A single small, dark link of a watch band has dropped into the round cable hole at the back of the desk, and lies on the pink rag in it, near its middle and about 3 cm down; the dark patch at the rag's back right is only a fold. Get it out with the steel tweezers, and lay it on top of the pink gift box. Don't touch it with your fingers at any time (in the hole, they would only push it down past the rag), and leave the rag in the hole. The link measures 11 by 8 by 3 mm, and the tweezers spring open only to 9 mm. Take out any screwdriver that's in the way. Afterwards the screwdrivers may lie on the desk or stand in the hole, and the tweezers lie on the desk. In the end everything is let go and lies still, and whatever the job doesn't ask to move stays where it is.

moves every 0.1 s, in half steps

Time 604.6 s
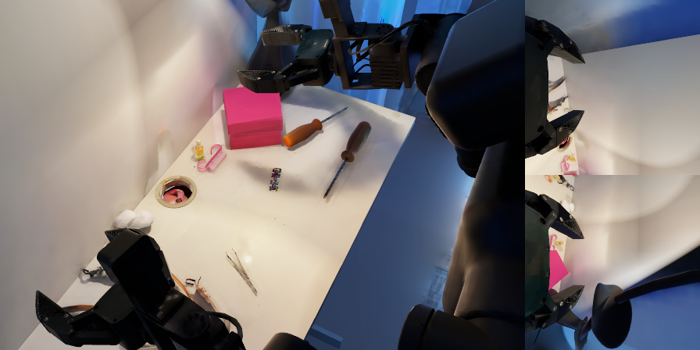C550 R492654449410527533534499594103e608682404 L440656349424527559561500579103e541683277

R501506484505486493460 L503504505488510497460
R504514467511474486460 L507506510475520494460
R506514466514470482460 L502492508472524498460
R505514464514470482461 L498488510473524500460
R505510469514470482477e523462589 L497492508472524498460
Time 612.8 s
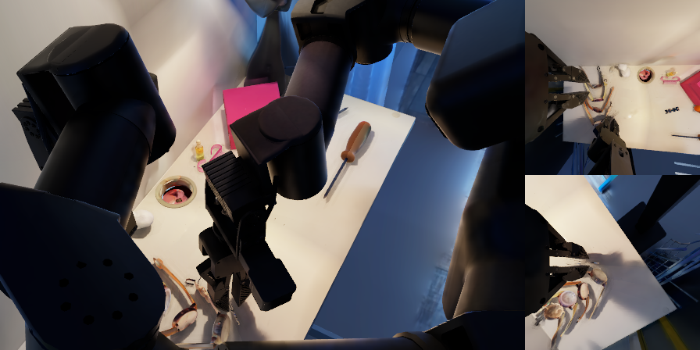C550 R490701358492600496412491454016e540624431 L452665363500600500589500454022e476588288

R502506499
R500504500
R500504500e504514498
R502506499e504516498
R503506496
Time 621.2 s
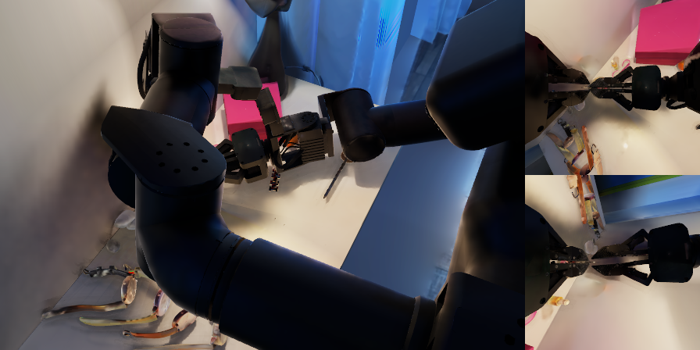C550 R462693414405516474474501596002e609668435 L462686414479598501525507403009e484607329

L502504499501498497486
hold
hold
hold
R500498500500500500529
R500498500500500500529
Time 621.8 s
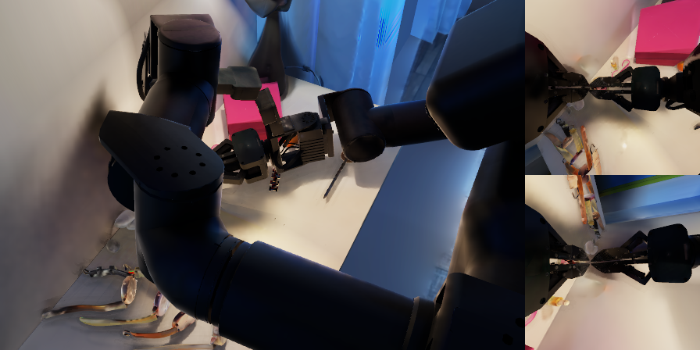C550 R462693413405516474473501596014e609668435 L462686414480598501526507404002e484607328

R500498500500500500523
R498500501500500500509
hold
hold
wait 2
R500508500503500496500
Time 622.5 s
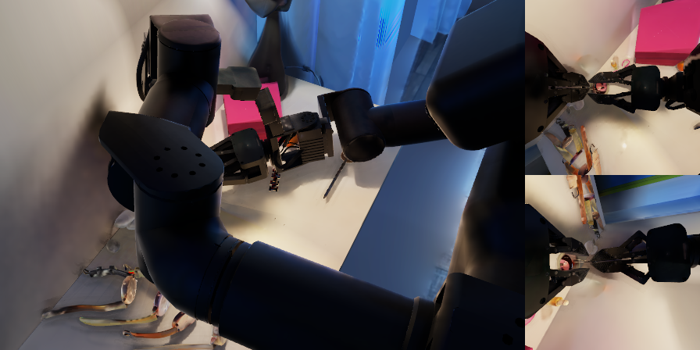C550 R462693414405516474474501596030e608668435 L462686413480598501526507404002e484608328

R498516501504500494500
R498516501503500492500
R498516501501500493500
R498514501502500495500
R500516500502500495500
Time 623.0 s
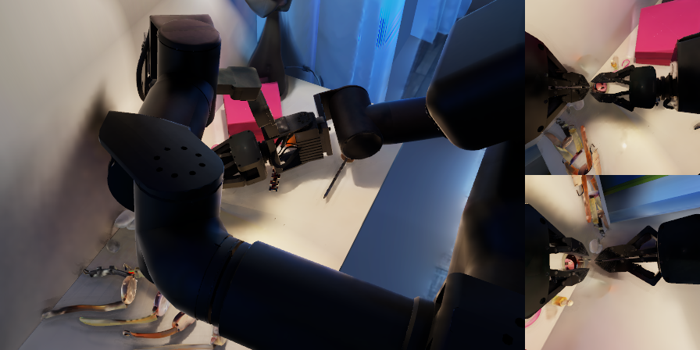C550 R462697414406522474474501596030e607668436 L462686413480598501526507404002e484608328

R500512500502500495500 Le499514498
R500508500 Le499514498
L504504500
hold
hold
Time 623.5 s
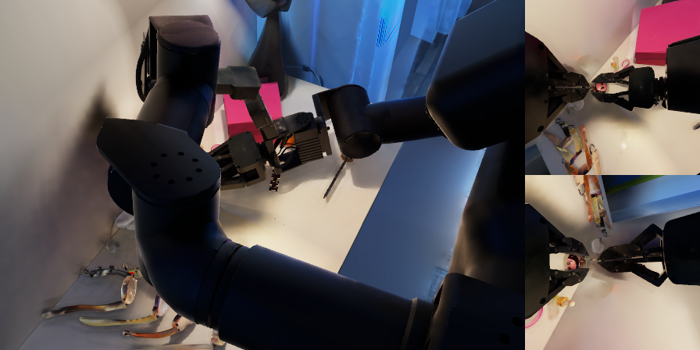C550 R462698414406524474474500597030e607668436 L462686413480598502526507404002e484609328

hold
hold
hold
hold
hold
R496498502 L498502501503502501499
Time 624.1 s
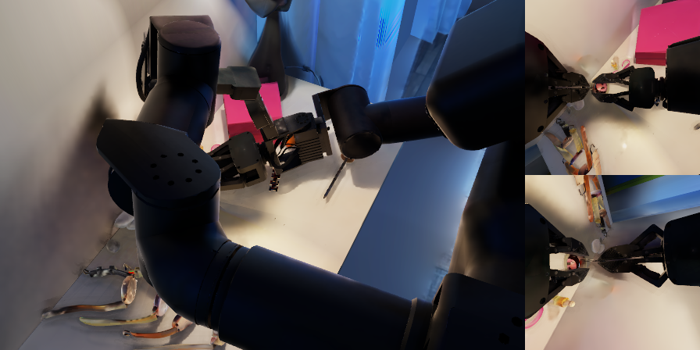C550 R462698414406524474474500596030e607668436 L462686414480598501526507404002e484609328

R493498504 L495506503505500502499
R493500504 L495510504508500503499
R492500502 L495512504508500503499
R496500500 L496512502
L496510502503500501499
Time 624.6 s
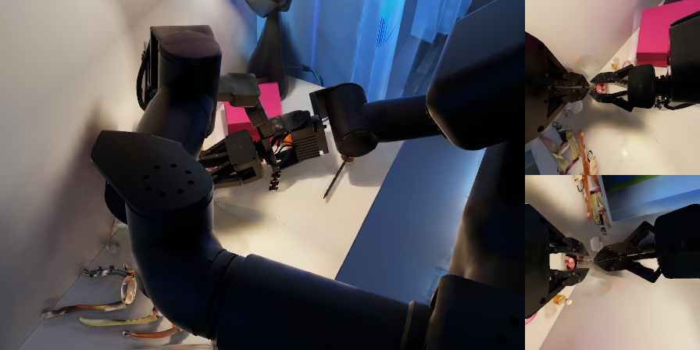C550 R460698415406524475474500597030e606668436 L461688414478597506525512404002e483611326

L498506501e497514495
L497504499e497512495
L503504501
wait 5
L501502502
L501504502
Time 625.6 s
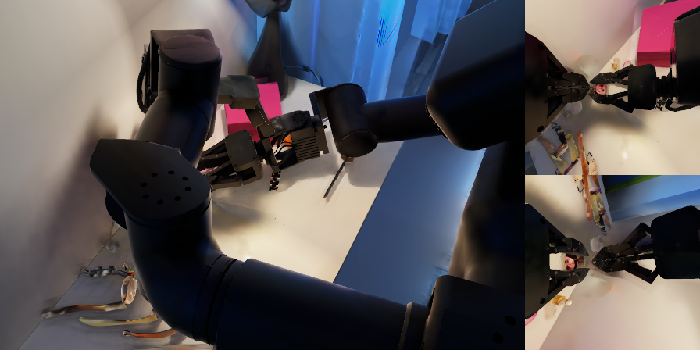C550 R460698415406524474474500596030e606668436 L460689415478597507525513404002e483613326

L501508502
L500510500
L499510498
L499508498
L497506499e498510496
